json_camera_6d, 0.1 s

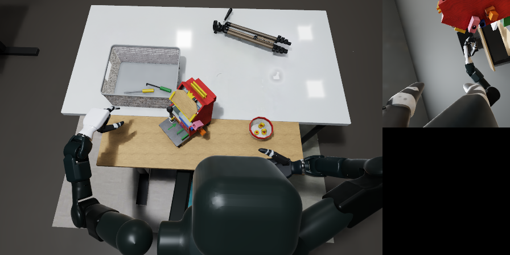R 240 108 931, -89 -46 -5, -35 60 72, 54, tips -27 41 215, -20 110 209, -28 67 143, -46 80 131, -69 90 130. L -305 -54 1055, 63 -24 74, -25 -96 -10, 51, tips 4 56 219, -1 126 214, 16 73 152, 34 84 140, 58 94 142. Camera 1137, -1 -39 -92
{"right": {"position": [0.240, 0.108, 0.931], "rotation": [0.300, -0.656, 0.693, -0.349, 0.601, 0.719], "gripper": 0.054, "thumb": [-0.027, 0.041, 0.215], "index": [-0.020, 0.110, 0.209], "middle": [-0.028, 0.067, 0.143], "ring": [-0.046, 0.080, 0.131], "little": [-0.069, 0.090, 0.130]}, "left": {"position": [-0.305, -0.054, 1.055], "rotation": [-0.737, 0.125, 0.664, -0.250, -0.963, -0.097], "gripper": 0.051, "thumb": [0.004, 0.056, 0.219], "index": [-0.001, 0.126, 0.214], "middle": [0.016, 0.073, 0.152], "ring": [0.034, 0.084, 0.140], "little": [0.058, 0.094, 0.142]}}

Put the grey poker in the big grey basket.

{"right": {"position": [0.240, 0.108, 0.931], "rotation": [0.300, -0.655, 0.694, -0.350, 0.601, 0.718], "gripper": 0.060, "thumb": [-0.027, 0.042, 0.215], "index": [-0.020, 0.110, 0.209], "middle": [-0.028, 0.067, 0.143], "ring": [-0.046, 0.080, 0.131], "little": [-0.069, 0.090, 0.130]}, "left": {"position": [-0.309, -0.049, 1.058], "rotation": [-0.749, 0.134, 0.649, -0.247, -0.965, -0.086], "gripper": 0.058, "thumb": [0.005, 0.057, 0.219], "index": [-0.001, 0.126, 0.214], "middle": [0.016, 0.073, 0.152], "ring": [0.034, 0.084, 0.140], "little": [0.058, 0.094, 0.142]}}
